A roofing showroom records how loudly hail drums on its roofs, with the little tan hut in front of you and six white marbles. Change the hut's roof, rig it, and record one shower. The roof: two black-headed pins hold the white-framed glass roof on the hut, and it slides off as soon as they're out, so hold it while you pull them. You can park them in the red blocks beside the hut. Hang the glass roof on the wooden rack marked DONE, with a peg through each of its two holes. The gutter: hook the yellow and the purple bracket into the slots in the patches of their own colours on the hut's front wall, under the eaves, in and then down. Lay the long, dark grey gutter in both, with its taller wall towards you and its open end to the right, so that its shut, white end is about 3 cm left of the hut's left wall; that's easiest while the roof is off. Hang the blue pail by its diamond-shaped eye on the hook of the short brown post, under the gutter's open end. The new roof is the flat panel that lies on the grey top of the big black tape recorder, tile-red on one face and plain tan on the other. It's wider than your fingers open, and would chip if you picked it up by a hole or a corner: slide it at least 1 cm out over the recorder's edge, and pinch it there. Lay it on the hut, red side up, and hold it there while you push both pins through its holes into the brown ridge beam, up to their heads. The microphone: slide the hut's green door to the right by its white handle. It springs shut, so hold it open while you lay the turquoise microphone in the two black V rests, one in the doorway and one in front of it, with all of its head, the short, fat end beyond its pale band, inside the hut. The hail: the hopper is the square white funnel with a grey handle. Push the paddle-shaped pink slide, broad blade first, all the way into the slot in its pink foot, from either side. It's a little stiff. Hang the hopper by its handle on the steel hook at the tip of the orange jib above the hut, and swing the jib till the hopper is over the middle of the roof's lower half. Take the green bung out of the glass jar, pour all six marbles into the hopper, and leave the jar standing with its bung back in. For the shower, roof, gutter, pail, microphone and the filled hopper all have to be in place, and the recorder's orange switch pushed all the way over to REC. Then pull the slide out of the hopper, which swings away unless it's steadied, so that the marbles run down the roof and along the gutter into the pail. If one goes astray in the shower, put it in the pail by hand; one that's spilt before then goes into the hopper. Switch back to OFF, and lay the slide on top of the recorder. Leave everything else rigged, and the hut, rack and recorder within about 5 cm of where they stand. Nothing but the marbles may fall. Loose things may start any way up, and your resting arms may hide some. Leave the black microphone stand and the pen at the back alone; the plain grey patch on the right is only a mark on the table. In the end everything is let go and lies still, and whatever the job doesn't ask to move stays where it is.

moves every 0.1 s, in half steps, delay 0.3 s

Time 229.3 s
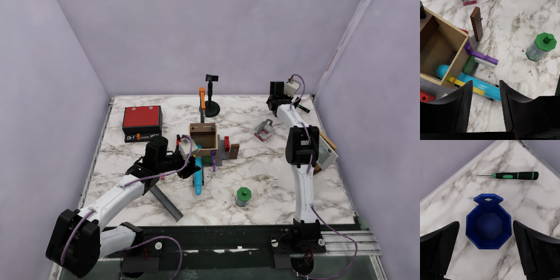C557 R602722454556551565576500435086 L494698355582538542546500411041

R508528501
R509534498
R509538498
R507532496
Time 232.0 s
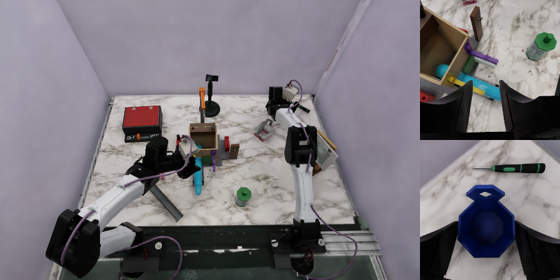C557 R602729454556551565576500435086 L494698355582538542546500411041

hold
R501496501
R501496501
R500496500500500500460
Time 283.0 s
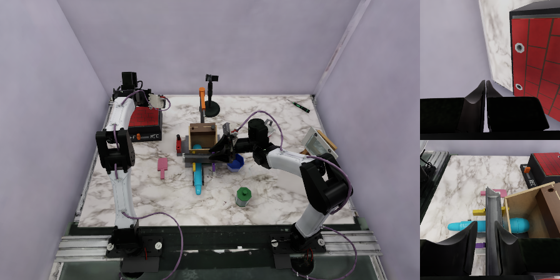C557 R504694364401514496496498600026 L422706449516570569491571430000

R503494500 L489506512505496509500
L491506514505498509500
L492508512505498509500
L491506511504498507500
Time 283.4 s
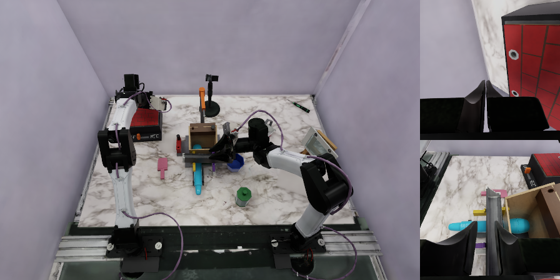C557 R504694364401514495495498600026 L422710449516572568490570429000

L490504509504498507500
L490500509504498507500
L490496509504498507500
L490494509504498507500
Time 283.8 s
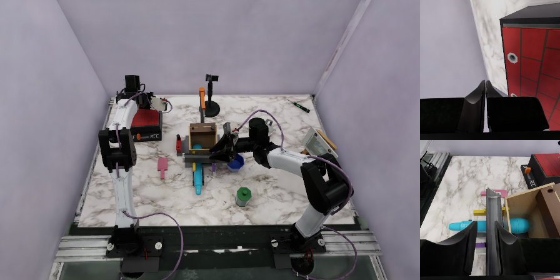C557 R505694364401514495495498600026 L423711450516572568490570429000

L490494509504498507500
L490492509504498507500
L490490509507496507500
L490488509507496507500
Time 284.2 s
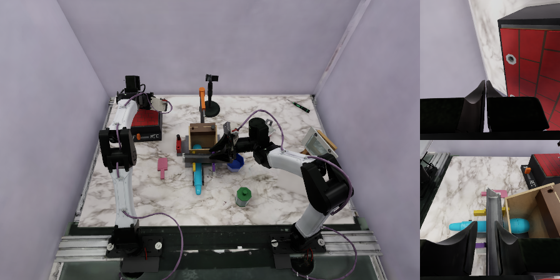C557 R505693364401513495495499600026 L423712450516572568490569429000

L490488509507496507500
L490488506504498507500
L490486506504498507500
L490486506504498507500
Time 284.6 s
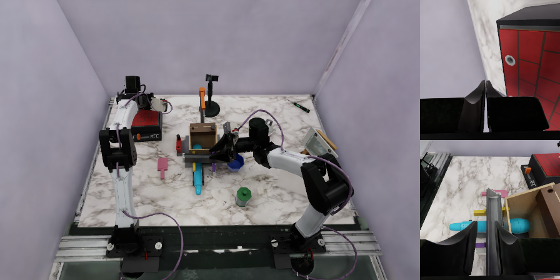C557 R505693364401513495495499600026 L423713450516572568490569429000

L490488506504498507500
L490486506505498506500
L490486506505498506500
L490488506505498506500
L490488506504498507500
L490486506505498506500
L490486506505498506500
L490488506505498506500
L490488506505498506500
L490486506505498506500
L490486506504498507500
L490486506505498506500
L491506508505498506500
L492526509505498506500
L492542509505498506500
L494548511505498506500
L494532502508498506500
L496516493508498506500
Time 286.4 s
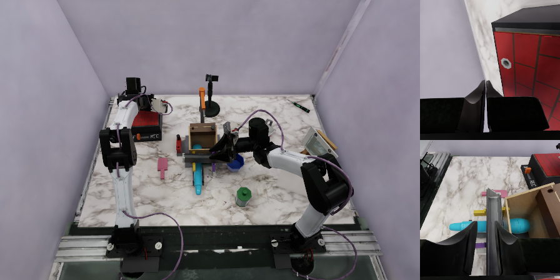C557 R505693364401513495495499600026 L423716450516572567490569428000

L497510476505496506500
L497506457498496504500
L498510446493496504500
L498512443490496504500
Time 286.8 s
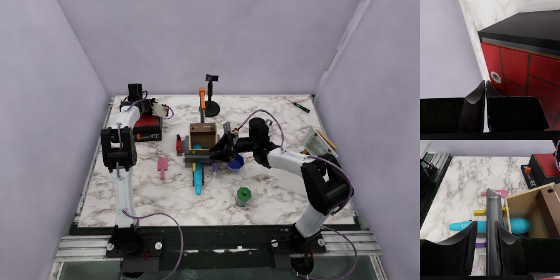C557 R505693364401513495495499600026 L423721451516568571489573433000

L498518438487496503500
L498524435484494503500
L497526436483494502500
L497528442483494502500
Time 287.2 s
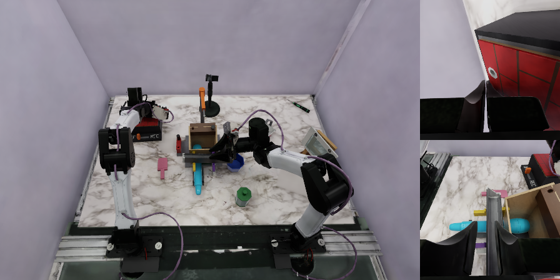C557 R505693364401513495495499600026 L423719447515565575487576436000

L495530446483494502500
L496530453483494502500
L494530454483494502500
L495532451482494500500
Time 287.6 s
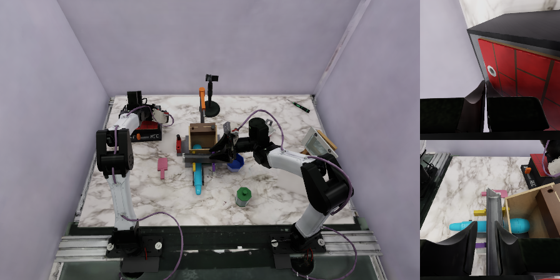C557 R505693364401513495495499600026 L424719442515565575487576437000

L496532447482494500500
L495532446482494500500
L495532451482494500500
L494532457480494502500
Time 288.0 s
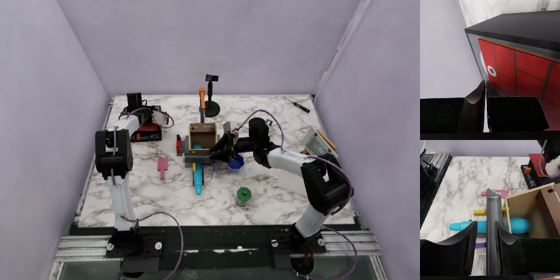C557 R505693364401513495495499600026 L424719441515564575487577438000

L494532463480494502500
L494534463480494502500
L492532464480494502500
L495532464480494502500
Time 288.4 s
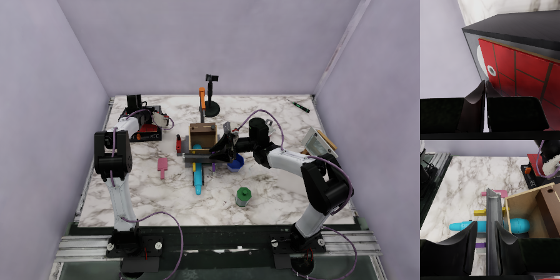C557 R505693364401513495495499600026 L424719439515564576487577438000

L494532463480494502500
L492532464480494502500
L497520481486496499500
L499508501492500499500
L498502510494500500500
L499498517496502498500
L498468513
L498438504496500498500
L495396507509500498514
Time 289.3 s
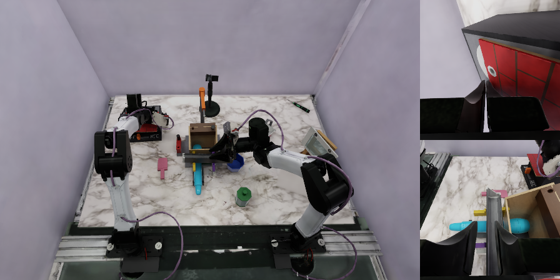C557 R505693364401513495495499600026 L425719439516565575487576437000

L493356514523500499506
L491366484541500495509
L489374454556500494500
L490396453553498493505
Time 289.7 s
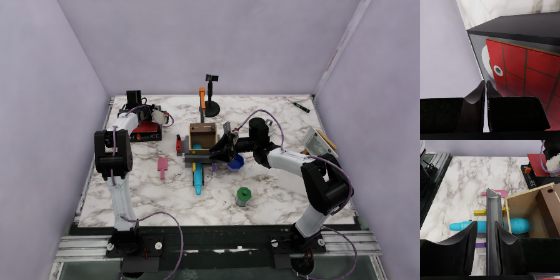C557 R505693364401513495495499600026 L425717440517567572487574434005

L484402455550498493508
L481398463553496493507
L482406444550498493505
L483396435554498492508
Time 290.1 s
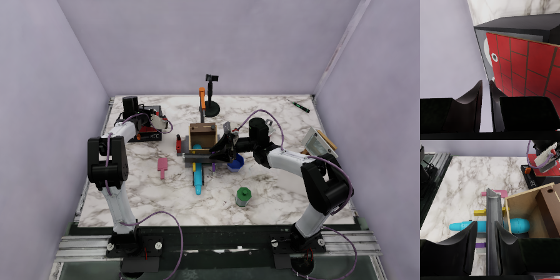C557 R505693364401513495495499600026 L427711430521558579488582443010

L483384438560498492508
L484386445558498494506
L484400442560498495506
L483412438564500497506
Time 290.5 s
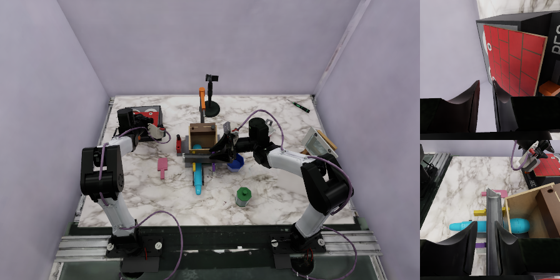C557 R505693364401513495495499600026 L426708419523546586492589455021

L485424444558498497500
L484452458550498499500
L486466478544496501500
L484488482538496501500
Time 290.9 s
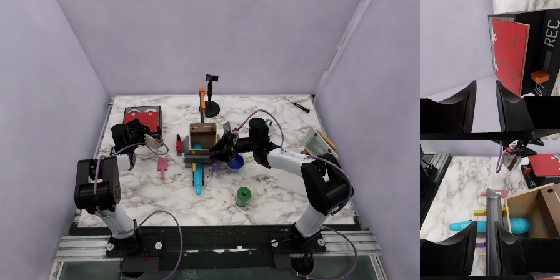C557 R505693364401513495495499600026 L425706407524530592495596471029

L481510485527494500500
L482510492518494500500
L483492502518494500500
L484488506516496500500
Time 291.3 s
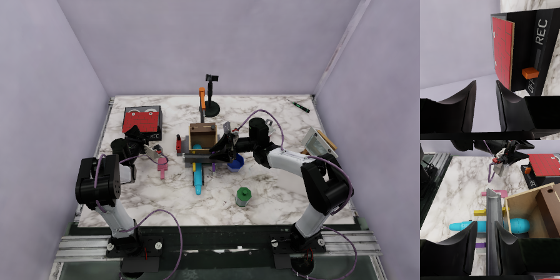C557 R505693364401513495495499600026 L425710401525518595496598482029

L486498505510496499500
L484502503507494499500
L486498502507494499500
L486498502507494499500
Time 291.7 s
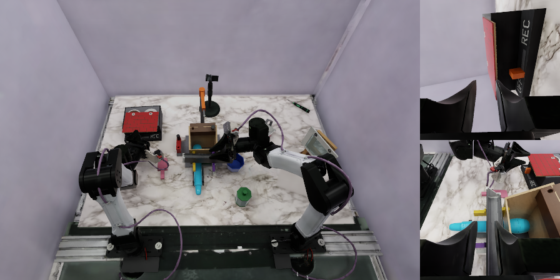C557 R505693364401513495495499600026 L424715400525516596496599484029

L486498502506494500500
L484498503506494500500
L484498503506494500500
L484494503506494500500
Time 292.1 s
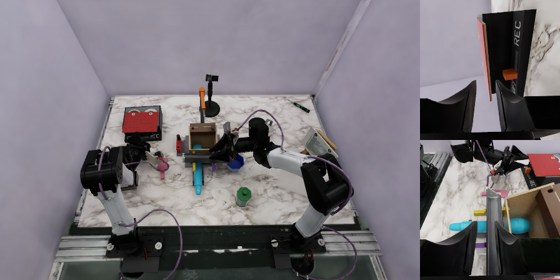C557 R505693364401513495495499600026 L424718400525517595496599483029

L486488505507494499500
L486482505508494501500
L486482505508494501500
L484482503508494501500
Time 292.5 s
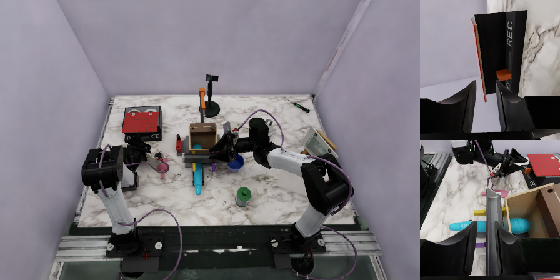C557 R505693364401513495495499600026 L424721400525519595497598482029

L486482505508494501500
L484482503507494499500
L484484503507494499500
L484484503507494499500
